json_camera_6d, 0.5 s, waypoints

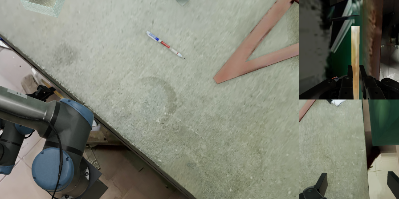R 403 217 825, 32 -7 94, 76 61 -21, 88. L -410 -36 1555, 50 -40 77, -41 68 61, 12. Camera 1262, 0 -29 -96
{"right": {"position": [0.403, 0.217, 0.825], "rotation": [0.562, -0.787, -0.253, 0.762, 0.612, -0.213], "gripper": 0.088}, "left": {"position": [-0.410, -0.036, 1.555], "rotation": [0.764, 0.620, -0.180, -0.406, 0.678, 0.613], "gripper": 0.012}}

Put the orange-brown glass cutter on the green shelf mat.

{"right": {"position": [0.403, 0.217, 0.825], "rotation": [0.562, -0.787, -0.253, 0.762, 0.612, -0.213], "gripper": 0.088}, "left": {"position": [-0.348, -0.099, 1.593], "rotation": [0.764, 0.618, -0.186, -0.397, 0.677, 0.619], "gripper": 0.000}}
